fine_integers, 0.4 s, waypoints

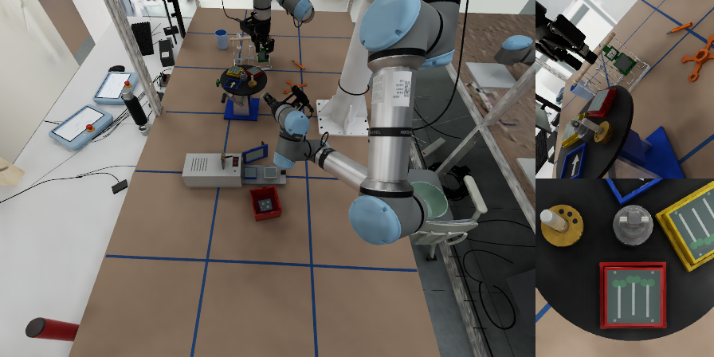R 430 -121 282, 0 1 -100, 68 -74 0, 67. L 375 238 291, 27 -85 -46, -68 18 -71, 72. Camera 377 1107 1048, 1 -55 -83, -100 -3 1
42986,-12149,28216,-29239,-11373,-49,6690,37499,23814,29137,11520,-22773,15235,7192

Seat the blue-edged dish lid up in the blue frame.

42986,-12153,28213,-29249,-11370,-52,6732,39679,24949,24805,16051,-20558,12444,7220
